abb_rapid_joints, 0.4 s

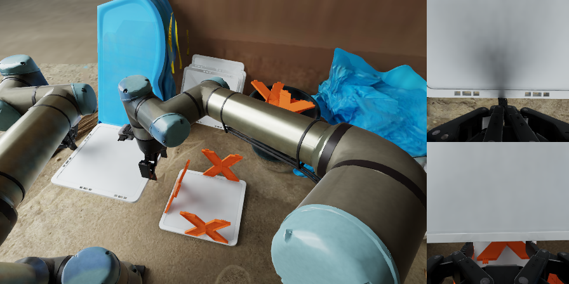R joints 136 -75 87 -102 -90 148, 309 206 235, 0 0 -100, 98 -19 0, 88. L joints 100 -102 113 -102 -90 -68, 367 517 250, 0 1 -100, -98 18 0, 0. Camera -126 4 853, 67 4 -74, 6 -100 0
T_ROB_R: MoveAbsJ [135.9,-75.4,87.3,-101.8,-89.8,147.6], vmax, fine, tool0;
T_ROB_R: g_MoveTo 87.5;
T_ROB_L: MoveAbsJ [100.4,-102.2,113.0,-102.0,-89.5,-68.4], vmax, fine, tool0;
T_ROB_L: g_MoveTo 0.2;

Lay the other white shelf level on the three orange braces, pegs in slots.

T_ROB_R: MoveAbsJ [130.2,-86.8,92.1,-95.0,-89.9,141.3], vmax, fine, tool0;
T_ROB_R: g_MoveTo 87.6;
T_ROB_L: MoveAbsJ [87.2,-109.7,110.0,-91.3,-89.8,-81.6], vmax, fine, tool0;
T_ROB_L: g_MoveTo 0.0;
